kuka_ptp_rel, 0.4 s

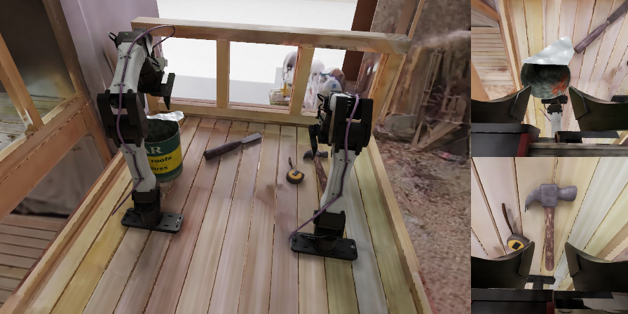R joints -2 104 82 -51 -4 -10, 369 -289 79, 28 5 -96, 15 -99 -1, 67. L joints 12 84 106 -86 6 9, 272 325 292, 45 -1 -89, 2 -100 2, 87. Camera -584 -94 781, 77 12 -62, 16 -99 0

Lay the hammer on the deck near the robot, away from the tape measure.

R: PTP_REL {A1 -0.06, A2 -0.65, A3 -2.59, A4 2.23, A5 -0.03, A6 -0.06}
R: GRIP(66.2)
